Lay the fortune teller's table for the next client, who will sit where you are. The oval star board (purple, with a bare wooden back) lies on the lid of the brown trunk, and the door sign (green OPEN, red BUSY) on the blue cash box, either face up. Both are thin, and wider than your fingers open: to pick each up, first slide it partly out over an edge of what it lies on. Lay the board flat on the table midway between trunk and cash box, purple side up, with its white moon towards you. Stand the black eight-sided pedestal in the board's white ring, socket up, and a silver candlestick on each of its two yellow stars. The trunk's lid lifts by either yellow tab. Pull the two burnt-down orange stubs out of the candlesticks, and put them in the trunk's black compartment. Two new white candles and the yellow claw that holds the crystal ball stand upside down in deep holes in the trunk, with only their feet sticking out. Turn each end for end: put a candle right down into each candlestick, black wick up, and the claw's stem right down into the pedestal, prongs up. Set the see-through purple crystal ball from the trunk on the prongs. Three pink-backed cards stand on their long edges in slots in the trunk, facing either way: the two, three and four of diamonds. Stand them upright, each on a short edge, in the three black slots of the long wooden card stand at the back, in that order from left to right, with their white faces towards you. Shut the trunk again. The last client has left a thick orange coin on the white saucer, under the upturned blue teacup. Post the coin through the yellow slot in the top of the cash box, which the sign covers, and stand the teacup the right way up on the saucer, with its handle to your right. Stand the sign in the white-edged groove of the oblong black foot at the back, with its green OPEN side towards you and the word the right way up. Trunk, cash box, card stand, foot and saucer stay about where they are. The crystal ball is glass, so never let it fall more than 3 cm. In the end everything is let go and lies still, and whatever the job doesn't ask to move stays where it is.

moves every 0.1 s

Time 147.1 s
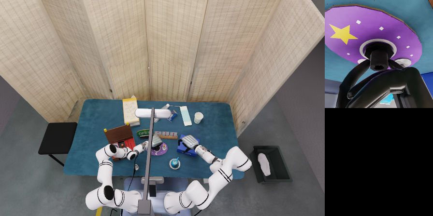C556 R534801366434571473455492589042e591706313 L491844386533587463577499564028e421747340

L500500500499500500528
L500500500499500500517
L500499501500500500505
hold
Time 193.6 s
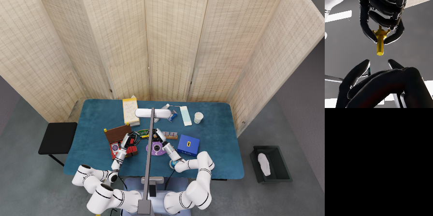C556 R472776378420448470482472594011e566762329 L459780376578437497489481598029e386760313

R503510501499500494495 L473513497500496517500
R507520503498499488495 L475514496500496519500
R510527504497499484495 L476514496500496520500
R512530505497500482495 L476514497500496519500
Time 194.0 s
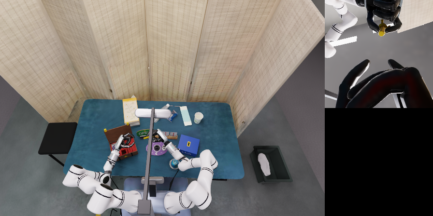C556 R475784379413462470477478595011e570757330 L450785375592461501489477597029e379751310

R512531504498499481495 L477514497500497519500
R511531504499498480495 L477515497499497520500
R511529504500498480495 L478515496499497520500
R510528503501497481495 L478516496499498520496
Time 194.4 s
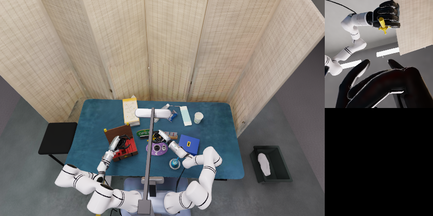C556 R479796381406487468470485594011e573749332 L442791373599488505493475596029e374742309

R510527504502497481495 L478516496499499519500
R509526504503496481495 L478517497498499519500
R509525503503495482495 L479517497498499520500
R509525503504494482495 L480517497498500520500
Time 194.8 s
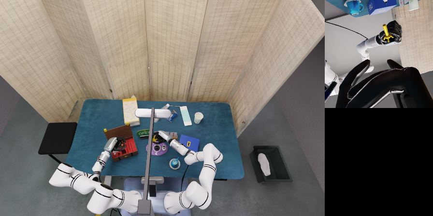C556 R483807382408513462461490591011e572742334 L433799372598517506499475597027e372734308

R510525504505494481495 L481516497497501519500
R509524504505493482495 L481517497497501520500
R508522504505493483495 L482517497497501520500
R508522503506492483495 L482518497496501519500
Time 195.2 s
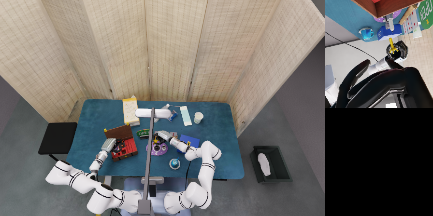C556 R486817383419539456450494586011e569737337 L426806371589545503507480598027e372727309

R508521503506491483495 L482518497495502519500
R509521503506491483495 L482519497495503518500
R508520503506490484495 L482519497494503518500
R506522502505492487495 L482520497494503519500
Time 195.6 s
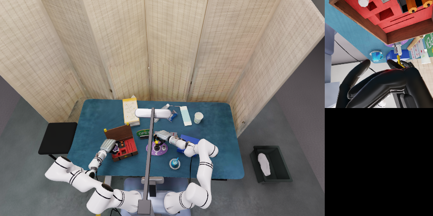C556 R489825385436559451438498579011e564735339 L418814369574568495515491598027e374721312

R504523502504493490495 L483519497494503518500
R502519499501496495495 L484519497493503517500
R502512499501498498495 L486518497493503515500
R501508499 L491512498495502510500
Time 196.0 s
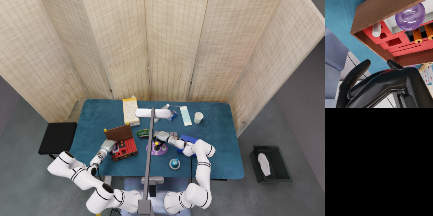C556 R490831385443564449434501575011e561738340 L412821368556582486520503598027e378717317

R501504500 L494511498496501506500
L496512499497501505500
L496512499498501504500
L497509499498501503500
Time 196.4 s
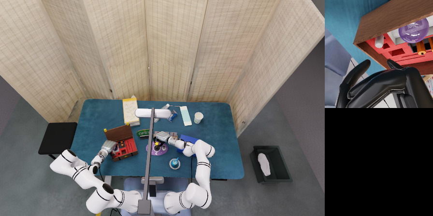C556 R490832385443565450434501575011e561738340 L411826368550585482521509597027e380718319

L496508499498501503500
L498507500
L499508499
L499508499
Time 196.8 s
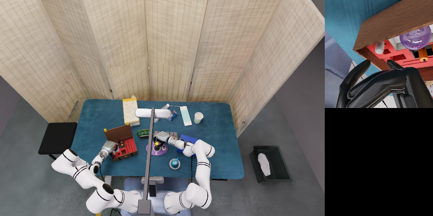C556 R490832385443565450434501575011e561738340 L410828368548585480522510597027e380720320

L498506499
L498503500
hold
hold
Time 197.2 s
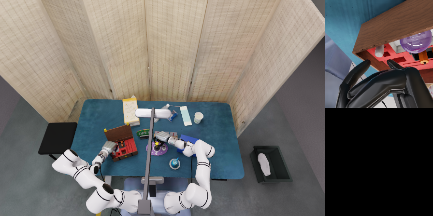C556 R490832385443565450434501575011e561738340 L410829368548585480522510597027e380721320

hold
R500502500
R500504500
R500505500
R500505500499500501495
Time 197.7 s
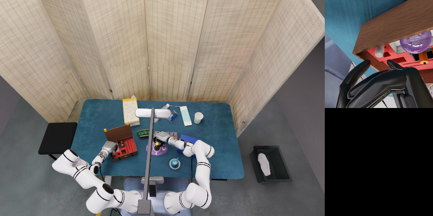C556 R490833385442564450435501576011e560740339 L410829368548585480522510597027e380721320

R500505500
R500505499
R499505499
R499506499
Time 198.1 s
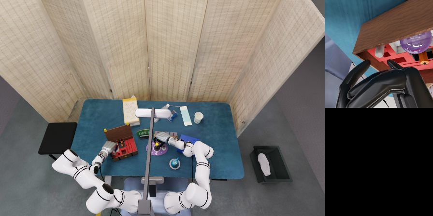C556 R490835385442564449434501576011e559742339 L410829368548585480522510597027e380721320

R499508499
R500508499
R500508499
R499506499
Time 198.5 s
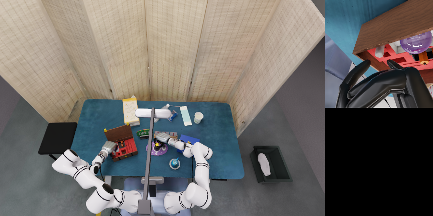C556 R490838385442564449435501576011e559745339 L410829368548585480522510597027e380721320

R499506499
R500506500
R500507499
R499504499
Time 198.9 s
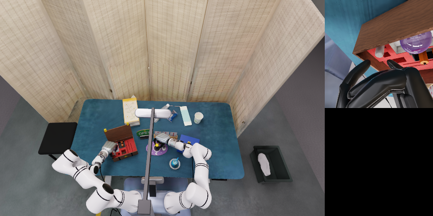C556 R490840385442564449434501576011e558747338 L410829368548585480522510597026e380721320

R499502499
hold
hold
hold
R500500500500500500540
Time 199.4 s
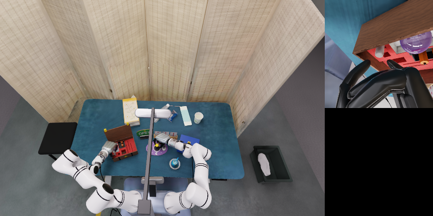C556 R490841385442564449434501576014e558747338 L410829368548585480522510597026e380721320

R500500500500500500540
R500500500500500500528
R500500500500500500509
R500500500500500500505
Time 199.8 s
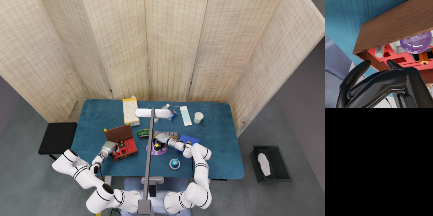C556 R490841385442564449434501576041e558747338 L410829368548585480522510597026e380721320

hold
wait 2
R502497502 L500502499
R504494504 L500505498
R509489508 L500509498
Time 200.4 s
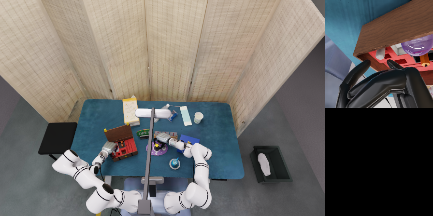C556 R491839386442564449435501576041e558746339 L410831367548585480521510597026e380722320

R510487510 L500511499
R509489508 L500509500500500501500
R506490506 L500506500
R504490504 L500503500
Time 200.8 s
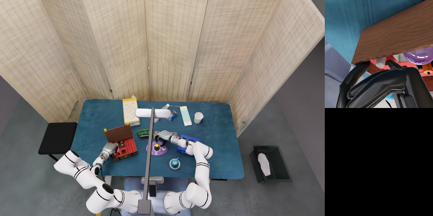C556 R495835389442564450435501576041e559743339 L410834367548586480521511597026e380725321

R503491503 L500502501
R503493503 L500502500
R502493502 L500502500
R501493502 L500501500500500500477
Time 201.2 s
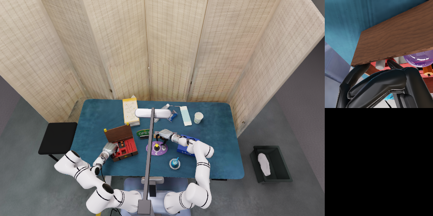C556 R496832391442564450435501576041e560740339 L410835367548586480521511597020e380726321

R501492501 L500500501500500500477
R500494500 L500500500500500500491
R500497500 L501500500500501500491
L501500500500501500491
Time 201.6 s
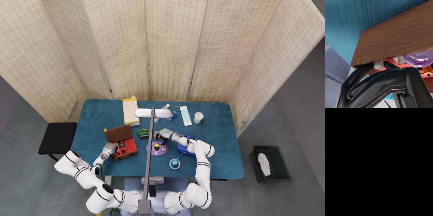C556 R496830391442564449435501576041e560738340 L410835367548586480522511597014e380726321

hold
hold
R498495499499500503494 L500496500
R496492498498501505494 L500492500
R494485497496502510500 L500484501
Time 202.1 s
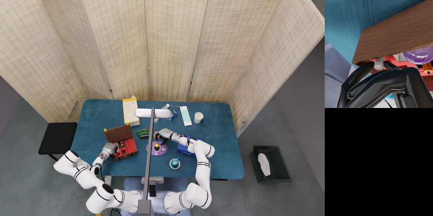C556 R495828390438559448435499576041e561739339 L409833367548586480522511597014e380724320

R492480495494503515500 L500477501
R490477494494503517500 L501469501
R489476492493503517500 L502464501501500500491
R488476492493504517500 L508464502504500496491
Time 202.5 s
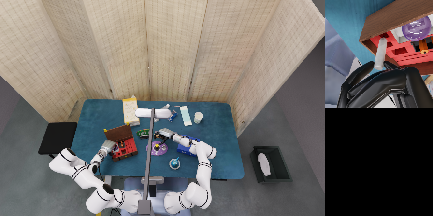C556 R491818387424538447440493580041e564741338 L410821367549585480522510597014e380714318

R489476493493505518500 L513466503507500493491
R489476492492505518496 L520472502510501490491
R489476493492505518500 L525477502512501487491
R488475493492506518500 L527482502512500485491
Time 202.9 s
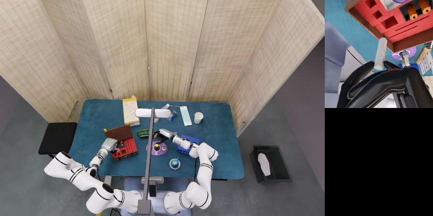C556 R486809384414511450448488585037e567744336 L419810368561579492523492597014e377714314

R488476493492507518500 L528483502511500483491
R489475493492507518500 L527483502511500483491
R490476493493507517500 L526483502510500483491
R490476493493507517500 L526483502509500482491
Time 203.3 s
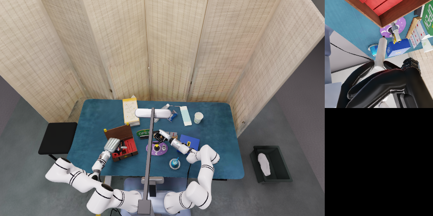C556 R481799381411485458460487591037e569748334 L430803369579562502519473594013e373725311

R489475494493507518500 L525483502509500482491
R488478494495506516500 L524484502507501482491
R486480493497505513500 L524485502506501482491
R488486495498503508500 L523485503506501482491
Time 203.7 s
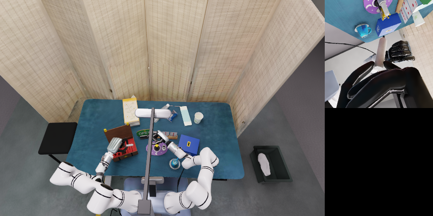C556 R476791378413465466469486594037e570753332 L440797370592539506511460591013e373736309

R491491497498502504500 L523485502506502481491
R496496499 L522485502505503481491
R498498500 L522486502504503481491
L521487502504503483491
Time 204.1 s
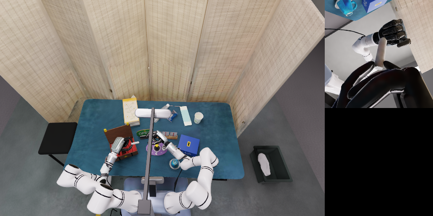C556 R474789377413462468471486595037e569754331 L449791371599512504502452588013e376747309

L518489501503503485491
L513491501502503488491
L511493502501502491491
L510493502501502492491
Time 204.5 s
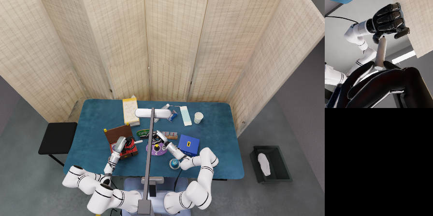C556 R474789377413462468471486595037e569754331 L454787371600495501497451587013e379753310

L509494501501502493491
L508495501502502494491
L508495500502502494491
L507495500501502495491
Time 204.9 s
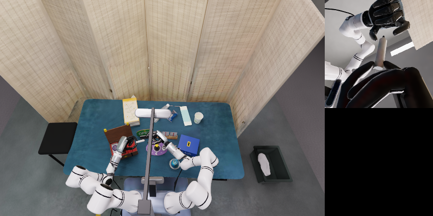C556 R474789377413462468471486595037e569754331 L457786371599486498495450587013e382757311

L507495501501502495491
L505496501501502496491
L503497500
L501498500
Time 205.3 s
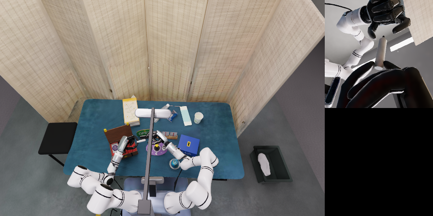C556 R474789377413462468471486595037e569754331 L458785372598482496494450586013e383758311

L501498500
L501498500
hold
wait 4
R497500498
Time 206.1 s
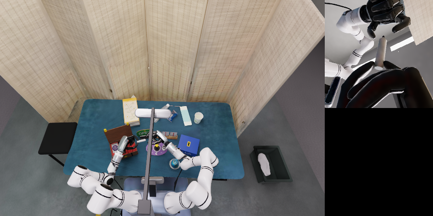C556 R474789377413463468471486595037e569754332 L458784372598482496494450586013e383758311

R494499497501500499500
R491497495
R490496496
R491497496500500499500
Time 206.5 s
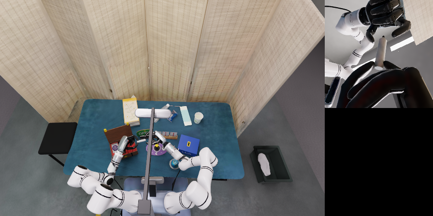C556 R471788376412464468471486595037e568754332 L459784372598482496494450586013e383758311

R492497496
R495497498
R495497499
R494497497
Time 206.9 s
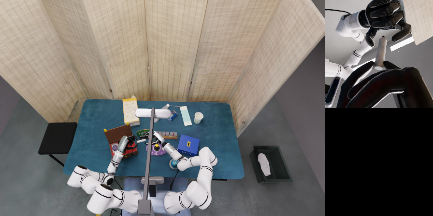C556 R469787375412465468471486595037e568754332 L459784372598482496494450586013e383758311

R494497497
R497499498500500500467
R499500499500500500467
R499500499500500501493
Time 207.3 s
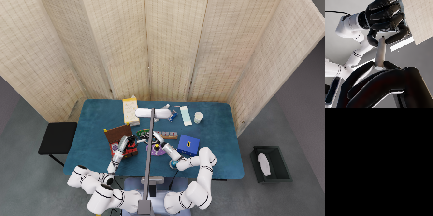C556 R468787375412465468471486595013e568754332 L458784372598482496494450586013e383758311

R499499499500499501493
R499499499500499500493
hold
hold
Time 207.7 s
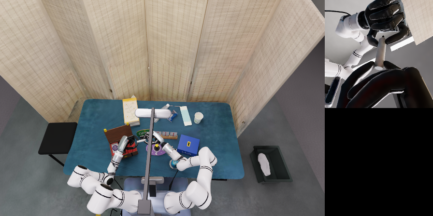C556 R468787375412464468471486595013e567754332 L458784372598482496494450586013e383758311

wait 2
L500501500500500500531
L500501500500500500531
L500501500500500500519
L500500500500500500505
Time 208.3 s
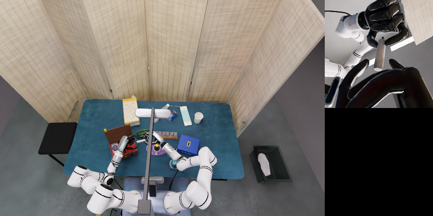C556 R468787375412465467471486594013e567754333 L458784372598482496494449586032e383758311

hold
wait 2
L495499499
L489498497
L479499496499498504505
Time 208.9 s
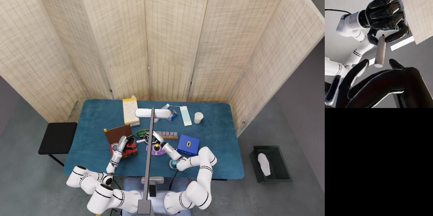C556 R468787375412464467471486594013e567754333 L456784371598483496495450586032e381756311

L473501496498497507505
R502502500502501498493 L474504500497496512508
R503503500504501496493 L477508503496496516507
R506504501507502492493 L478510504495496518508
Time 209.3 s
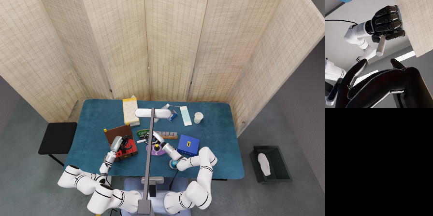C556 R468788375410470467471483594013e568753333 L446786371600501502499453588037e376746309

R508506502510503488493 L478512505495495519507
R510507503512503486493 L480512505495496518509
R511508503512503486493 L481512505496497518507
R512507503512502486493 L481513506497497519508
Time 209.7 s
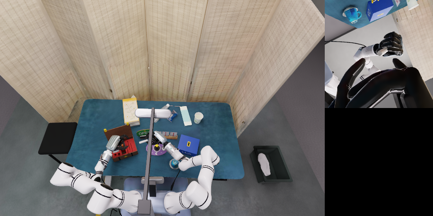C556 R472791376406495467470472591013e570749333 L438792373596528507506459591044e373735309

R511508503511502485493 L481513506496497519507
R511508504511502484493 L481514505496498519509
R511507502511501485493 L481515505497498519507
R512508503511500485493 L481517505497498519508
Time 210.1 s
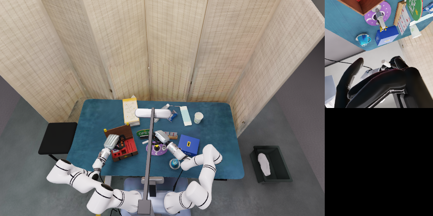C556 R477795377407523471464464586013e572744333 L430798375583555508513466593051e373726310

R511509503511500484493 L481517505496499518507
R511509503511500484493 L481518505496499518508
R511509502510499484493 L481519506497499519507
R513509503509499483493 L482520505496499519506
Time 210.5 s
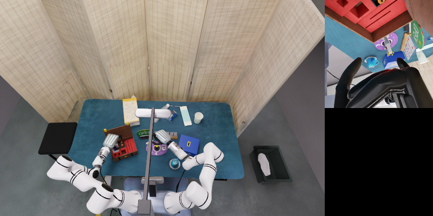C556 R482799379416549476455460580013e573739334 L422806378565576505520476595056e375722314

R513509503509499483493 L481521506496499519505
R514511504509498483493 L481522506496499518505
R514512503508497483493 L482524506496499518500
R514512503507497482493 L482526505495499518500
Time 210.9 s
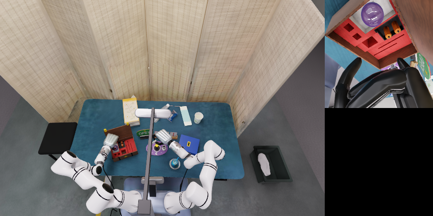C556 R488804381432571482443463573013e572733335 L413816380541591501524488596057e379722319

R514512503506497482493 L482527505495499517500
R516513504506497482493 L485527505496499514500
R517514504505497481493 L489528504496499510500
R518515504503496481493 L495522501498499505500
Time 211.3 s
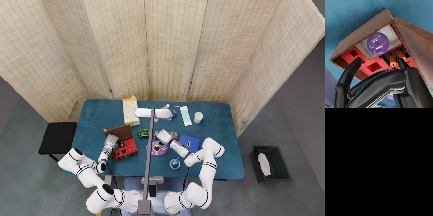C556 R495810383454588486431474568013e569726337 L408826382524597496524498597057e384727325

R518515505503496481493 L499515500
R520516505502497481493 L500507500
R517515504500498484493 L498503499
R512511503499498488493
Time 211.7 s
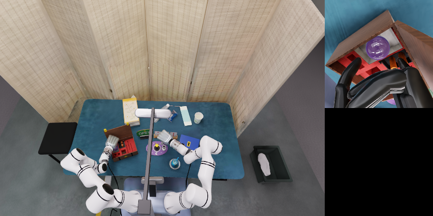C556 R502816384477596487424491564013e565720338 L408829382524597496524498597057e384730325

R509510503499498492493
R508510503500499494493
R507510501500500495493
R504509500499499496493
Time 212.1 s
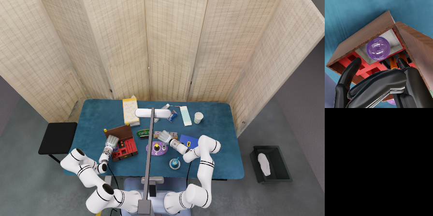C556 R505820385486598486423498563013e563719339 L407829382524597496524498597057e384730325

R503507502500499496493
R502504501
R500505499
R501507500
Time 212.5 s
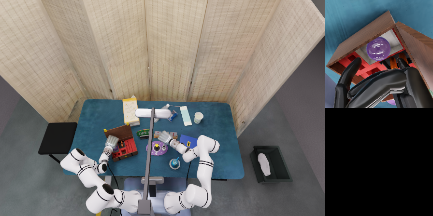C556 R506822386488598486422500563013e561720339 L407829382524597496524498597057e384730325

R502508500
R502505501500500499493
R500502500
hold
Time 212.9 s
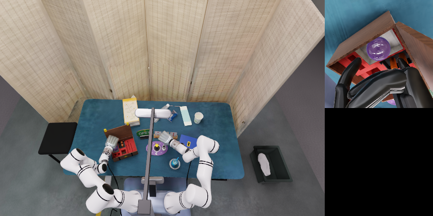C556 R506823386489598486422500563013e561721339 L407829382524597496524498597057e384730325

hold
hold
R498502499
R497504498
R497504498501500501493
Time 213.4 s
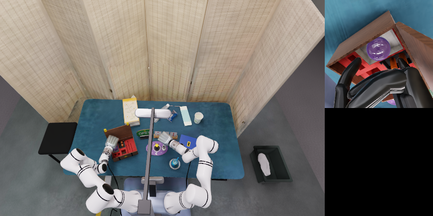C556 R505824385489598486422500563013e561722340 L407829382524597496524498597057e384730325

R497504499
R499504499
R500504500
R501504501
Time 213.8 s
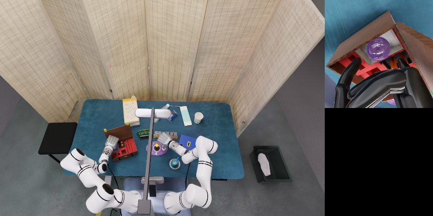C556 R505826385489598487422499563013e560725340 L407829382524597496524498597057e384730325

R501505501
R501507500
R501508500
R500507500
